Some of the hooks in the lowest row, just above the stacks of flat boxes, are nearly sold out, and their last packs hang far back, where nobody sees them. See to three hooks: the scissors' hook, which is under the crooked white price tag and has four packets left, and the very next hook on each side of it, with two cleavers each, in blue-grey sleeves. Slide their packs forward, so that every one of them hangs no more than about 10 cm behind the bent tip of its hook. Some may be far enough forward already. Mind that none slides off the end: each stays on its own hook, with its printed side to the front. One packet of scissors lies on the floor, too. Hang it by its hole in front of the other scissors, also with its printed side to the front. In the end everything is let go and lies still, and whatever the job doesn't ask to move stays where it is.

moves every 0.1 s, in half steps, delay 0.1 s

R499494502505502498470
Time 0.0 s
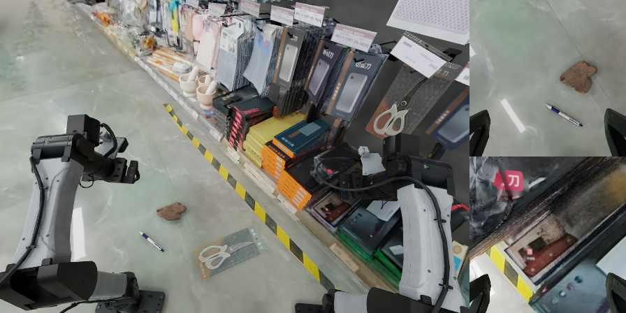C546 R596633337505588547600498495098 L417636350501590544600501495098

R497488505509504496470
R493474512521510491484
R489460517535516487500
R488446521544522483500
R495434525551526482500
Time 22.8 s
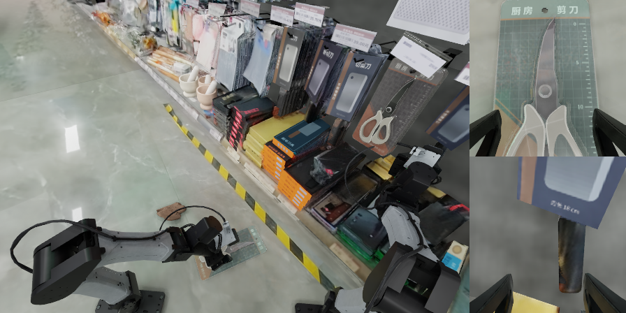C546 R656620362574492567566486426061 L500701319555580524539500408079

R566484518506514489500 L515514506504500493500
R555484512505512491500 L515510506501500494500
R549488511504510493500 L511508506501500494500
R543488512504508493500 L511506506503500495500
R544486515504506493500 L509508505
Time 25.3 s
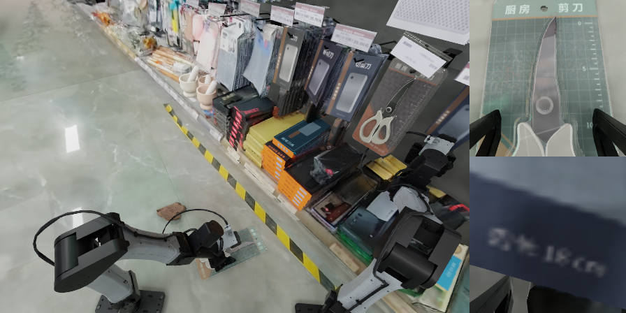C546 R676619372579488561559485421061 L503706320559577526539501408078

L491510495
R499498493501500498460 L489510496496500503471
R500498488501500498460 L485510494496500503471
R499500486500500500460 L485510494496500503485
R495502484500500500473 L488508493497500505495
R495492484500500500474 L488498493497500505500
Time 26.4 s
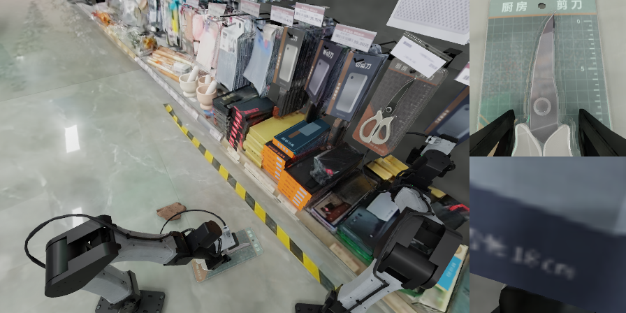C546 R676619371578487561559484421027 L499706318555581523538501408054

R445464451 L541370525513500473500
R438464448 L560352535517500461500
R450464459507502499490 L559370534517500461500
R443462455510502499490 L561360538518500455500
R436460451510502499490 L564350537520500452500
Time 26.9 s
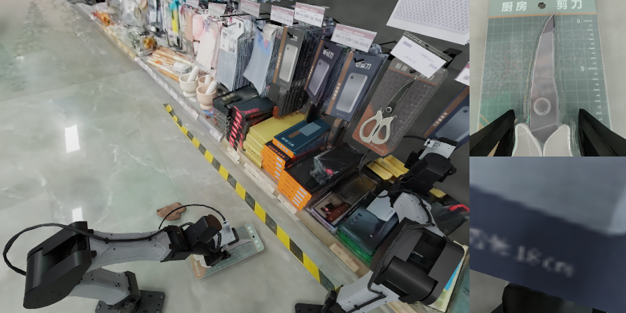C546 R671618366578491562560482422027 L500697318555580524539501408054

R443460455511502497490 L562356536519502453500
R457462465511502497490 L560368533520502456500
R471462475511504497490 L553384529517502461500
R457464465511504497490 L558366532520502456500
R457464465511504497490 L558366532520502456500
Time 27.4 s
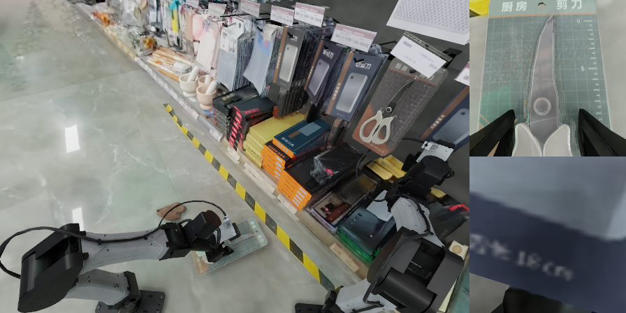C546 R666618362578491562560481422027 L502691320560576525539500408054

R459462466512502495490 L555368533520500456500
R452462462512502495490 L560348535522500451500
R456462467512502495490 L559354534521500452500
R460462469514502496490 L557358533521500452500
R470462476512502495490 L552368531520500456500
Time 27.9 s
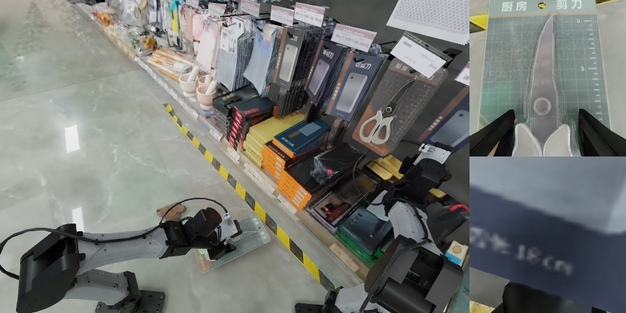C546 R662617359578492562560481422027 L504687321563573526538500408054

R457464465512504495490 L559348534521500450500
R457464465512504495490 L559348534521500450500
R461464467512502495490 L557350533521500450500
R471464475512502495490 L550362530519500453500
R472464476512502495490 L548366529519500453500
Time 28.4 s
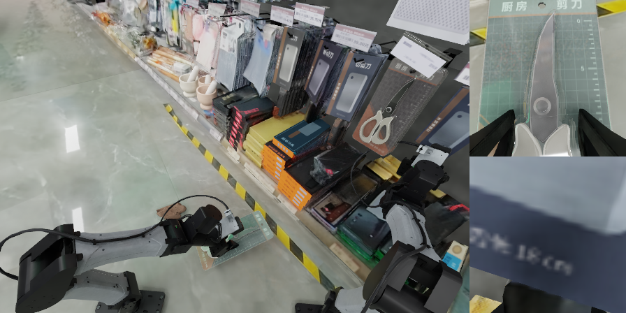C546 R660617358578492562560482422027 L506684322565571527538500408054

R472464476512502495490 L548366529521500454500
R472464476512502495490 L548366529521500454500
R456466464512502495490 L559338534523500446500
R456466464512502495490 L557340533523500446500
R464468469512502495490 L557342533524500447500
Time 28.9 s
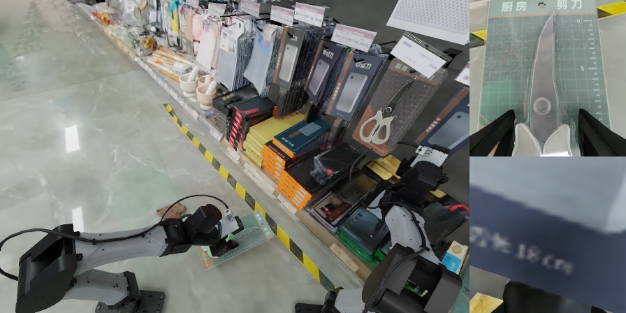C546 R657617356578491561559482422027 L507683322566570527538499408054

R483468481511502497490 L550352530522500451500
R487468486511502497490 L545360527521500454500
R487468486512502495490 L545362527521500454500
R487468486510502494490 L545362527521500454500
R471472473509502496490 L552344531523500449500
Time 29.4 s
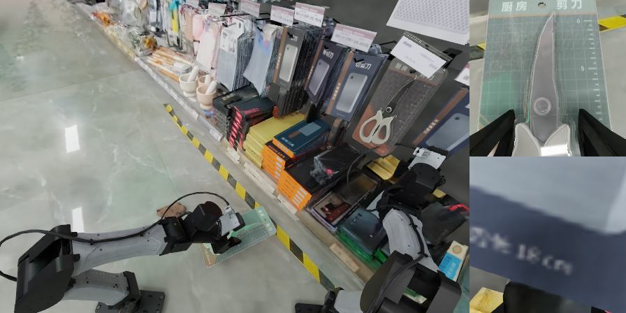C546 R655617355579491561559482421027 L509678324570565529538499408054

R458476464509500496490 L552352531522502451500
R460478464509500496490 L541388525517502461500
R466484470509502496490 L532416520514502471500
R476490478506502497490 L528430515512500474500
R478496479506502497490 L528430515511500476500
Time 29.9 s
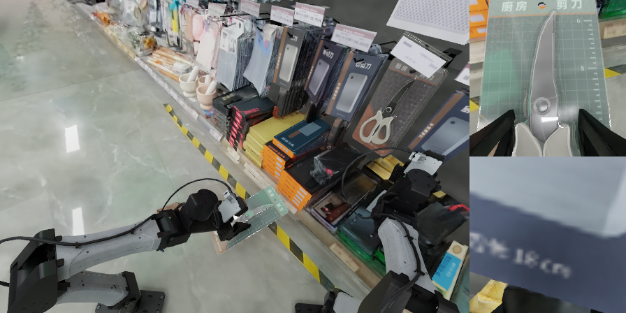C546 R648616350578489561559483421027 L515659328582547533538499407054

R483496481506502497490 L528432515511500476500
R486498483 L526438514510500478500
R491500488 L525448513511500481500
R492502489 L522454514510500482500
R492504489 L520456513510500482500
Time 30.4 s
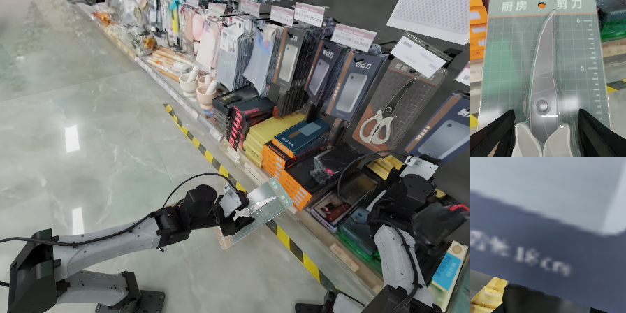C546 R644615347578488562560484421027 L518652329585540535538499407054

R492506489 L520458513509500484500
R495508488 L522458514509500484500
R498508492 L520462513508500486500
R501508494 L518470512507500488500
R505508496 L517478511506500489500
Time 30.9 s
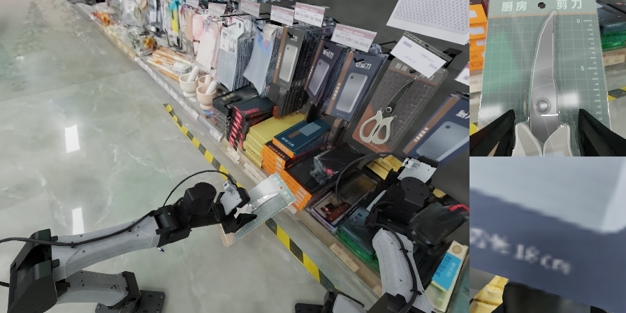C546 R642615345577487562560484422027 L519648330587536535538499407054

R506508497 L514482512506500489500
R506508497 L514482512506500489500
R506508497 L512484511505500491500
R505508498 L511486506504500493500
R505508498 L505488503
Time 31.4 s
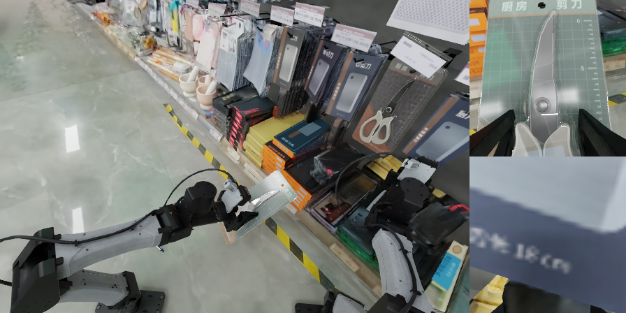C546 R642615345577486562560484421027 L521646331588533535538500407054

R505508498 L502492501
R505508498
R505508498
R505508498
R505508498
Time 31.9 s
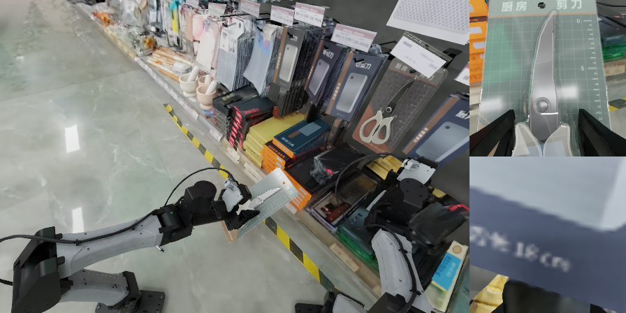C546 R642615345578485561559484421027 L521645331588530536538500407054

R505508498
R504508500
R504508502
R504506502
R502506501
R502506501
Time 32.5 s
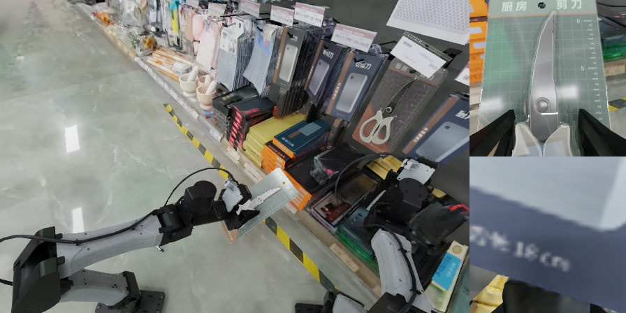C546 R642615345578485561559484421027 L521645331588530536538500407054

R502506501
R502506501
R502506501
R502506501
R502506501
R502506501
R502506501
R502506501498500504525 L504494505501500498500
R502506501498500504525 L508484511503500495500
R489506494497500501521 L515458527506500485500
R474504493490496497500 L524432540509500475500
R471504495489494494500 L523432538512500474500
R450500479488492493500 L525424534514502471500
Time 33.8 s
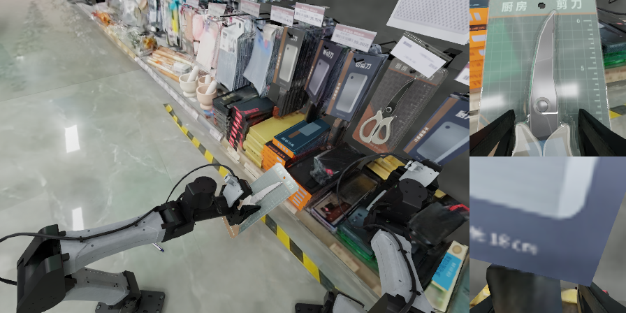C546 R643615343581485557556491418050 L522641335589526537538499408054

R429502472485490494500 L527420533515504469500
R422506468485490494500 L528418536515504469500
R418502466485484494500 L526414539516502467500
R420506472482478495500 L525410537517502466500
R422510480480474496500 L525414534516504467500
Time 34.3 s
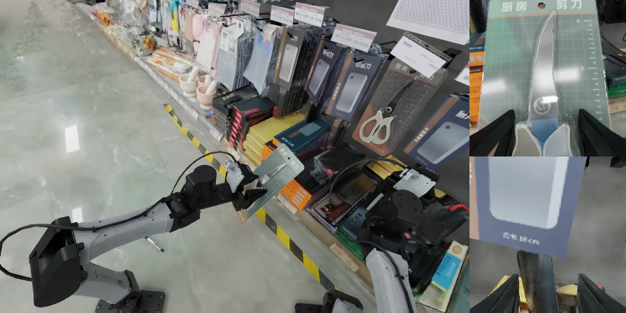C546 R631611335579481558559495419050 L527630342592510538538499407054

R423508490482464495500 L526408539517504466500
R428510499482458495500 L527404542516502463500
R438516509482458495500 L522416535516502467500
R430512516483452493500 L520416534516502467500
R421504516486446492500 L521412537517502466500
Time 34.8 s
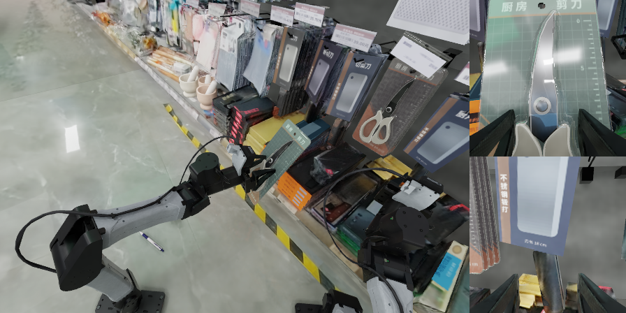C546 R621606327570478567569499428050 L532617350593491537537499407054

R425504516486450492500 L517422535515502469500
R418494512490446490500 L522422535514500467500
R414484507494444490500 L526422535515500465500
R423480503495450488500 L525432530512500470500
R418472503497448489500 L540442522512500470500
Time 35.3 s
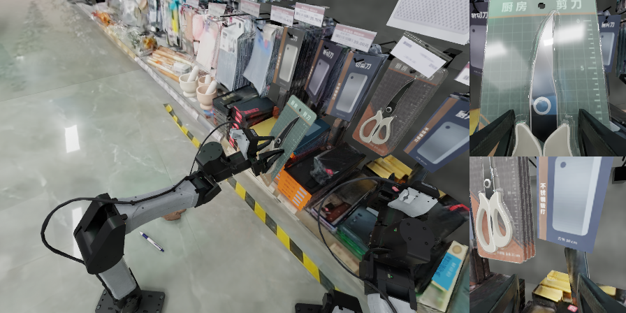C546 R611606327553477582584500445050 L537603358590472534536500407054

R412468502500444488500 L553450515512500470500
R419470501500450488500 L552458513511500472500
R414468503500448488500 L565476502507498474500
R412466507501446487500 L575488493506496476500
R417468505501450487500 L568488492505494478500
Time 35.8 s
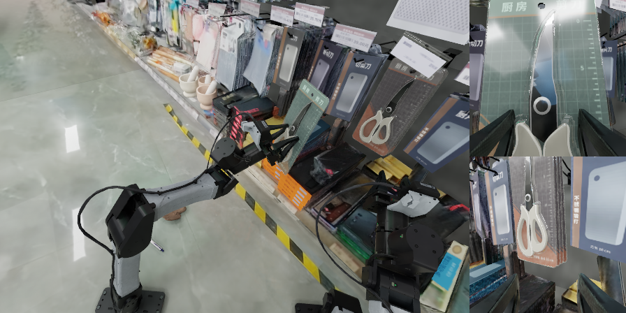C546 R602602328534474591594503466050 L548595360585456528533502406054

R417470507502450488500 L570496493503492479500
R413466509502448488500 L573500496503490479500
R418466508505452487500 L564498501502488480500
R411458508508446486500 L542506502500490488500
R399452509509440487500 L518510508498488495500
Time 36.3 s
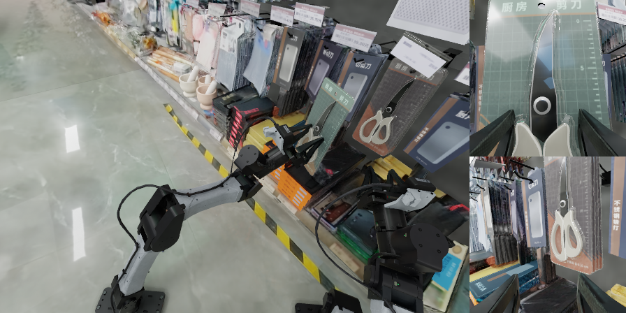C546 R594599330514473595599506487050 L562594357580445524530502405054

R390444508514434487500 L504504514499488497500
R385438505517432486500 L501502514500488496500
R390436517518440485500 L504506514499488497500
R398432528518450485500 L504510514498488499500
R418440521517462482500 L507514513498490499500
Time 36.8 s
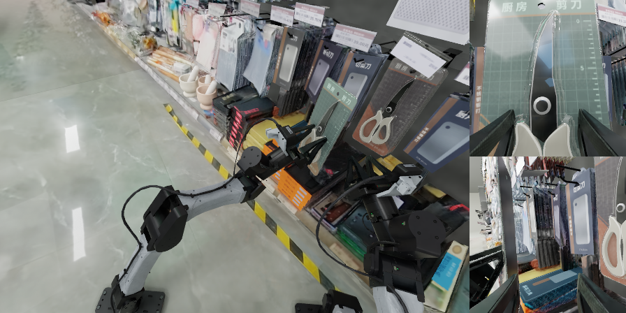C546 R581594337486470594598509518050 L563593357579444526532502405054

R438446521514476483500 L508514507499494502500
R451448514515486481500 L508510502
R451446514517488482500 L505504496
R468456505516494484500 L503498495
R475462504514498483500 L502498496
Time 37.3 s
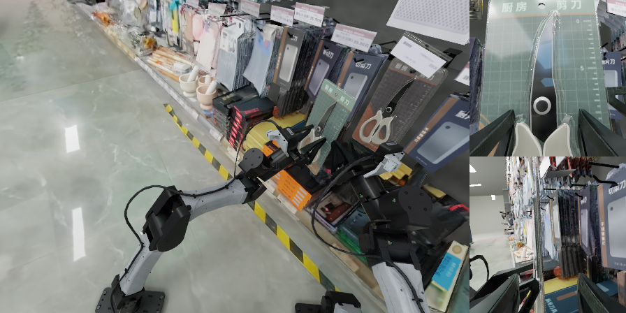C546 R572589345474469591595510531050 L564595359578444529536501407054

R477460501515498481500
R474456502515496481500
R476458498516496479500
R475462500513496480500
R473464499513496480500
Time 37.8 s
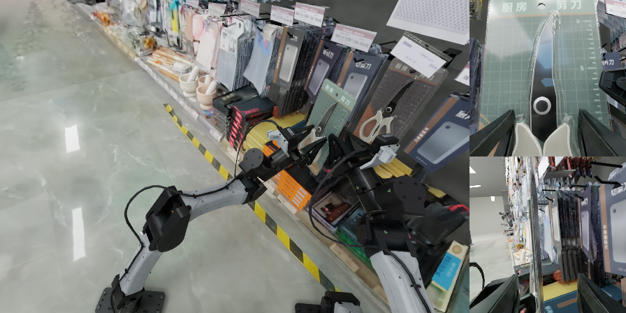C546 R572588349474469591595511530050 L564594359577444529536501407054

R473464499513496480500
R474464493515498481500
R477464487515498481500
R476466485515496481500
R479468484513496480500
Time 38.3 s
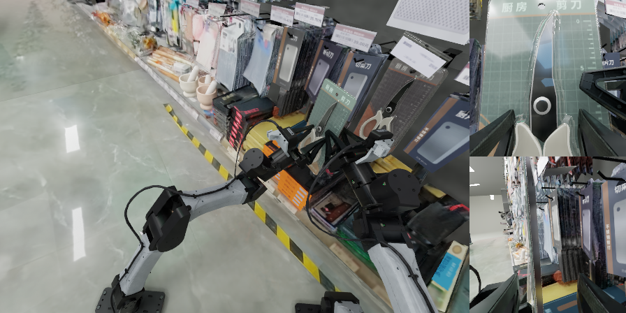C546 R571588352475469592595511530050 L564594359577444529536501407054

R479468484513496480500
R479470484513496480500
R479472484513496480500
R481478485511496483500
R483486489508496486500
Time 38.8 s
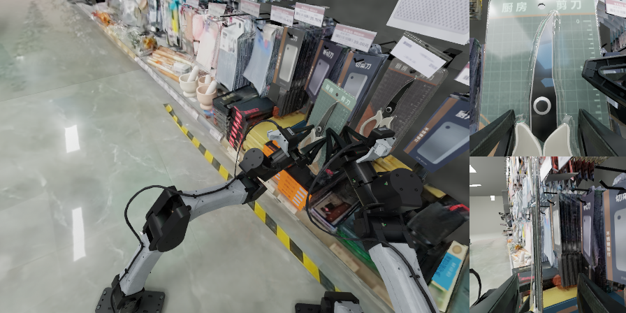C546 R570585352474467591595507530050 L564594359578444529536501407054

R489492492504496489500
R492496493504496493500
R495500497
R498504499
R500504500
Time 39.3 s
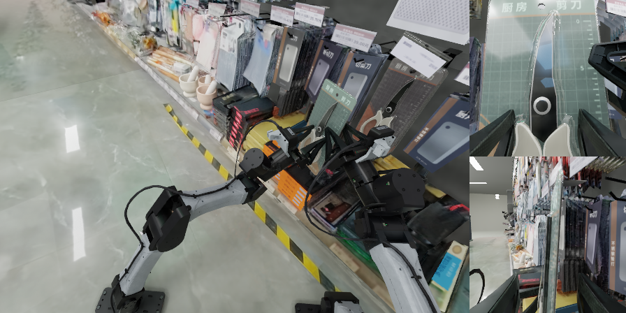C546 R568583350470466589595500532050 L564595359578444529536501407054

R502504501
R502504501
R502504501
R502504501
R502504501
R502504501
R502504501
R502506501
R502506501
R502506501
R502506501
R501506503
R499504502
hold
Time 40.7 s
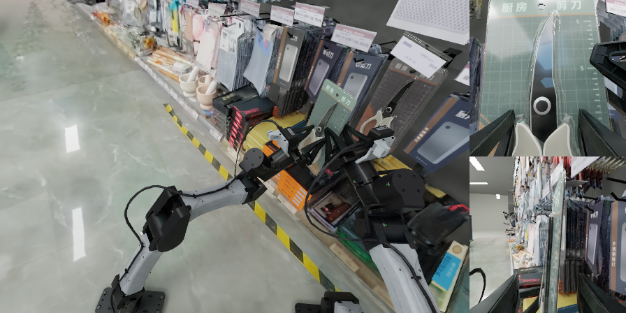C546 R568583350470465589595500532050 L564595359578444529536501407054

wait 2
R500506504496500503500
R501508507497500505500
R500512512495502509500
R501514514494502511500
R502512517496502511500
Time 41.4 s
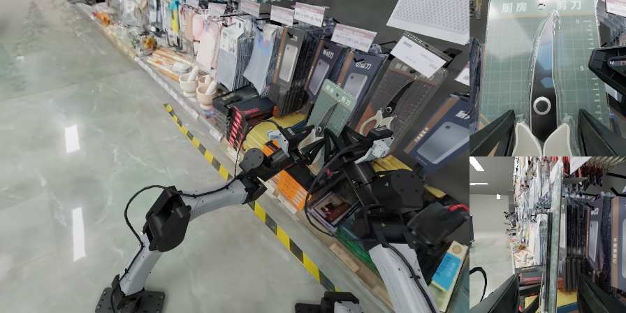C546 R568584351470466589594503533050 L564595359578444529536501407054

R505512521495504513500
R507510520497504510500
R505506516498504508500
R507504513500504504500
R506502510500506504500
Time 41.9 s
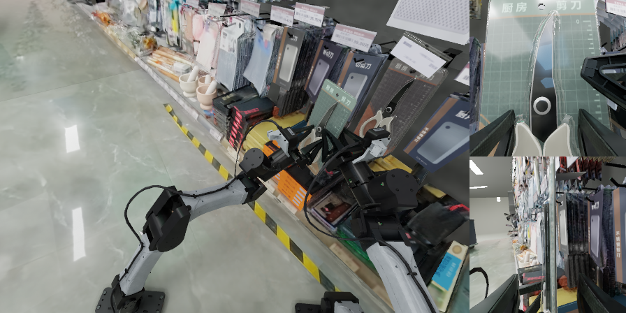C546 R567586352471466589594508534050 L564595359578444529536501407054

R506502510498506504500
R506504510498506504500
R504504509
R503502506
hold
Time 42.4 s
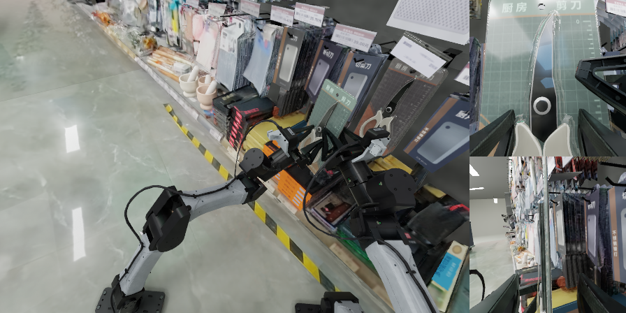C546 R568586353473466590594509531050 L564595359578444529536501407054

hold
hold
hold
hold
R498498499501498498460
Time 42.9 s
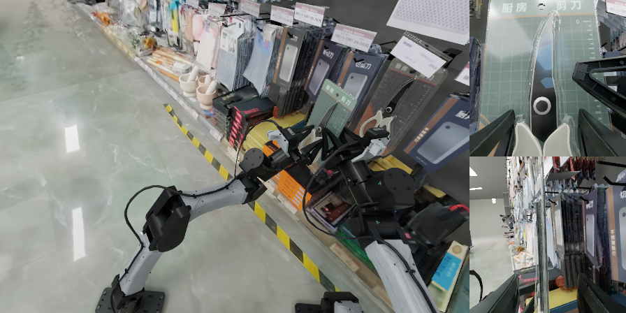C546 R568586353474466591595510531050 L564595359578444529536501407054

R498498499501498498460
R498498499501498498469
R498498499501498498490
hold
hold
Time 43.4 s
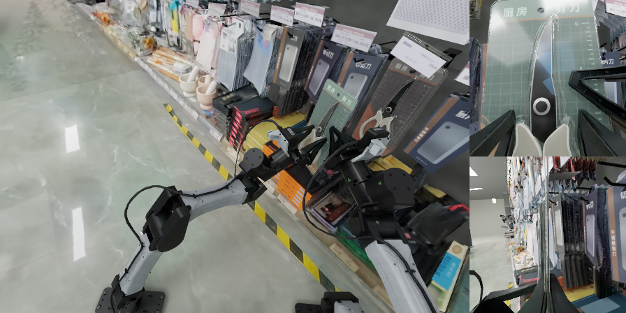C546 R568586353474466590595510531003 L564595359578444529536501407053

hold
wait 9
L499500497500500500515
L501500498500500500515
L500500500500500500509
R502496496
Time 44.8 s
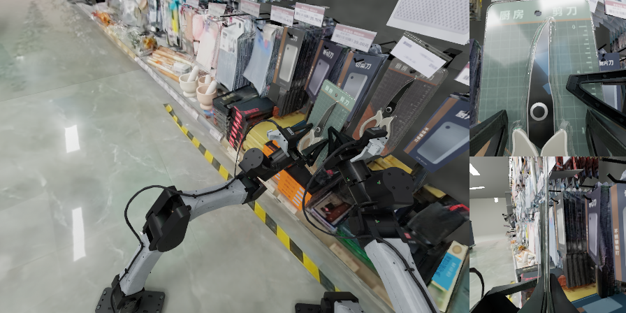C546 R568587354472467590594509532003 L564594358577443529536502407067

R505494496 L502504501
R505494496 L502506501
R510496499 L503506499
R516496500 L502506501
R536496506 L502506501
R553498511 L503506499
R571492507499500506498 L502506501
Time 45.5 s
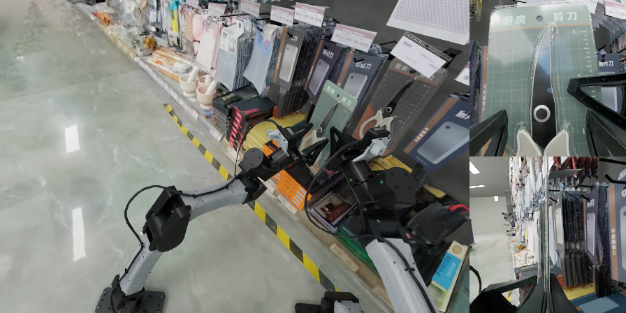C546 R571587354473468591595508532003 L564594358577443529536502407067

R575482500500498509498 L502504501
R573468488503494511498 L502504501
R558456482507492508498 L502504501
R544450478510490508498 L502504501
R521454482509490505498 L502504501
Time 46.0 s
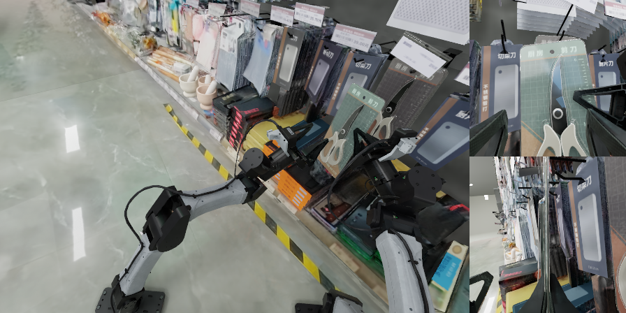C546 R588589355477471593595515528003 L564594358577443529536502407067

R518460485509492505498 L502504501
R518464487507494504498 L502504501
R525466488507498504498 L502504501
R525468491507500504498 L502504501
R521468491507500504498 L502504501
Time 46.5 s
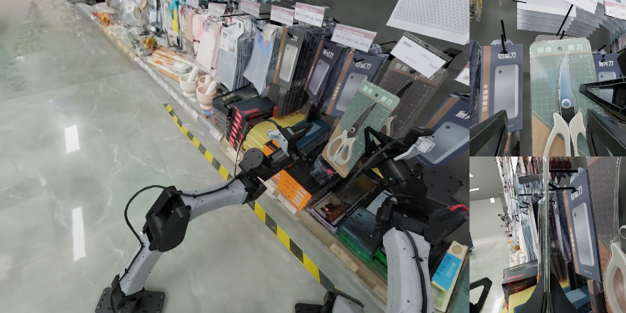C546 R592586354475470592593517531003 L564594358577443529536502407067

R521470491508500502498 L502504501
R521470491506500501498 L502504501
R522470494506502501498 L502504501
R517470493505502503498 L502504501
R512474495506502501498 L502504501
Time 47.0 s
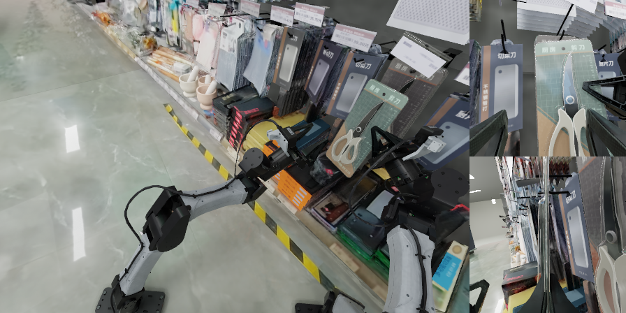C546 R596585353474470592593518532003 L564594358577443529536502407067

R509476496506502501498
R509478496506504501498
R511478497506504501498
R511478497506504501498
R510480499506504501498
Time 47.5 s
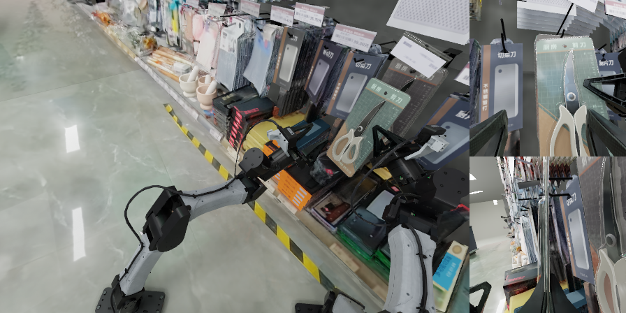C546 R596584352474469591593518533003 L564594358577444529536501407067

R507488499
R504494500
R506498501
R506500501
R506500501
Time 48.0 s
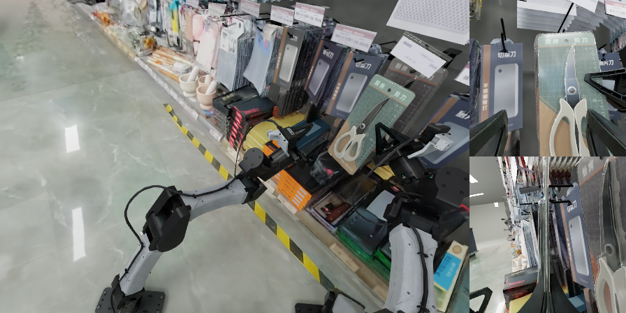C546 R596582352474467591593517533003 L564594359578444529536501407067

R506500501
R504500502
hold
hold
hold
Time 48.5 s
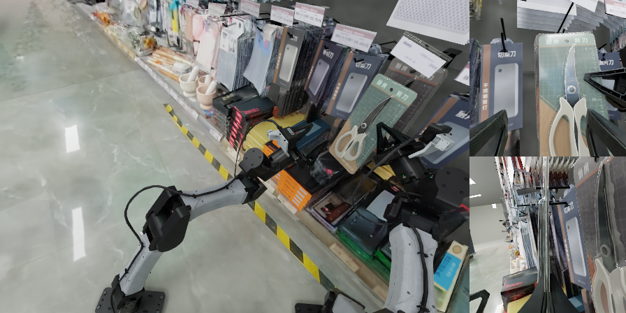C546 R597582352475466591593518532003 L564594359578444529536501407067

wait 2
R502494501
R504488502
R511468501
R517456502
R523450504495498502498
R521454507491496504498
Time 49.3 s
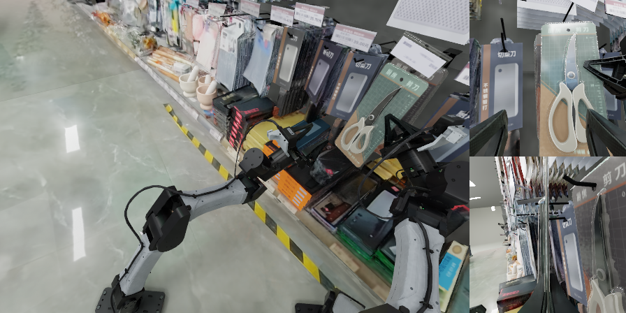C546 R599573352476463590594514531003 L564594359578444529536501407067

R513484509487494507498
R505510512485492507498
R500530512484492509498
R500532512485494507498
R500526509485494506498
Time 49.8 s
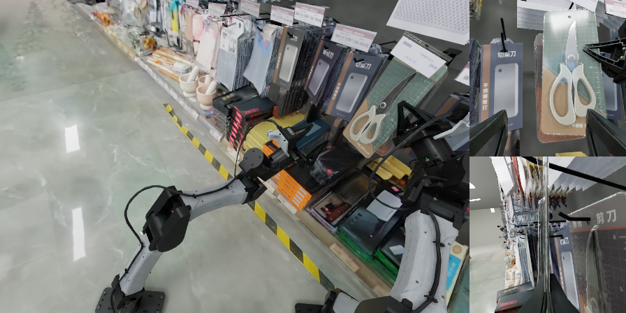C546 R602566352477462590594514530003 L564594359578444529536501407067

R498526508488494505498
R499520506489494503498
R500514504494496503498
R501510503
R502506501
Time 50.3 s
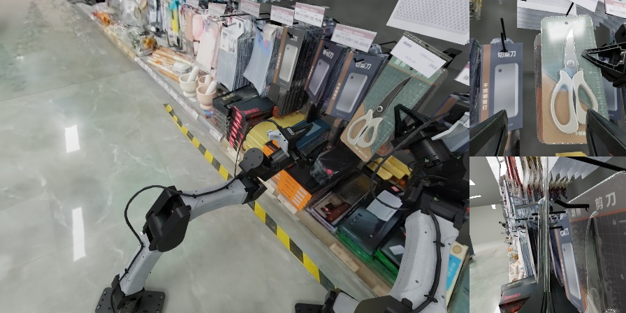C546 R601569353475466591593518532003 L564594359578444529536501407067

R500504500
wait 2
R504504502
R504504505
R510508508
R517510511501500498498
R520514513503500495498
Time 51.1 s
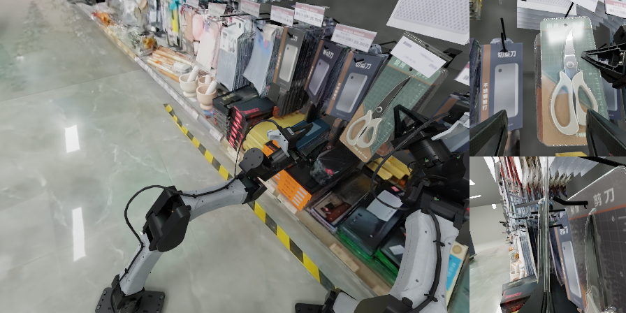C546 R602570353475467591593519532003 L564594359578444529536501407067

R520512513504498493498
R517508511508496489498
R515506510509494487498
R514504508511492483498
R511500506510490482498
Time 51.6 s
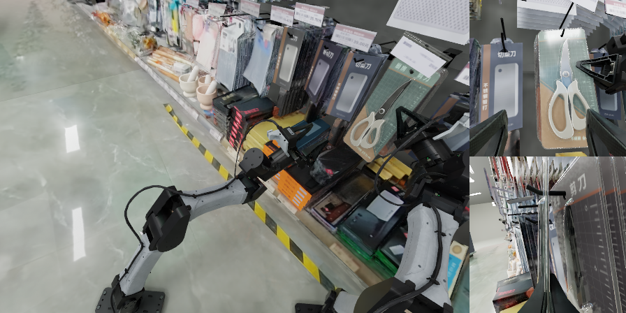C546 R607573357474468591593518533003 L564594359578444529536501407067

R507496504512490482498
R505496503510490482498
R507494504509492484498
R508494507507492483498
R506494506507492488498
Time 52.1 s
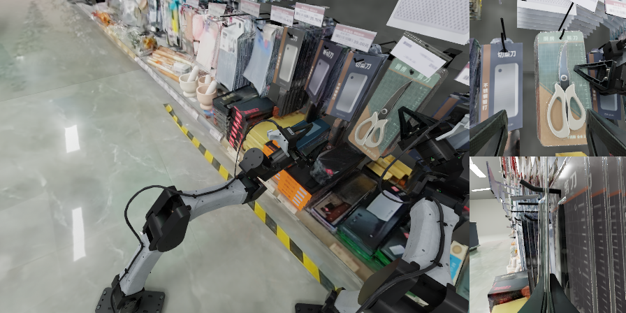C546 R610574359467467588592508538003 L564594359578444529536501407067

R501494503505494491498
R497494501504496493498
R496494498503498495498
R496494498503498495498
R496494500
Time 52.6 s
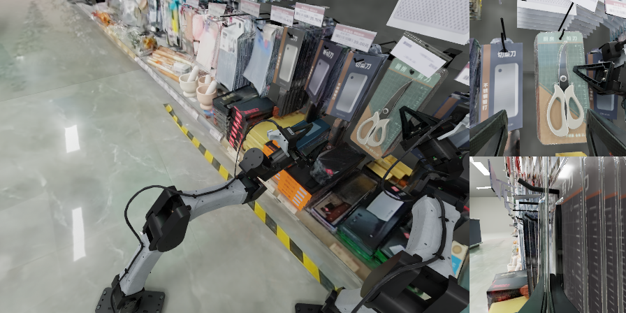C546 R611574359464466587592505540003 L564594359578444529536501407067

R496494500
R497494501
R498496499
R500496500
hold
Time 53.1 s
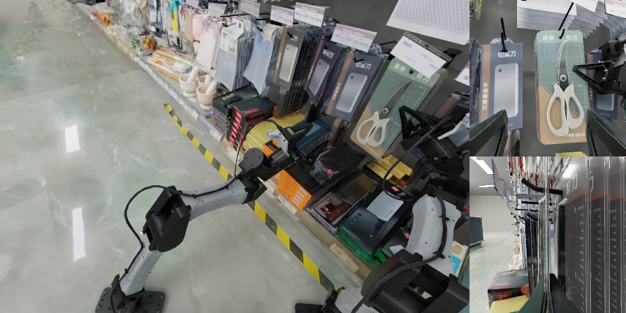C546 R611574359462467586591503541003 L564594359578444529536501407067

hold
R500496500
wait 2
R500498500502500501515 L500500500500500500530
R500498500502500501515 L500500500500500500530
R500498500500500500512 L500500500500500500517
R505504503
R506508506495502504500
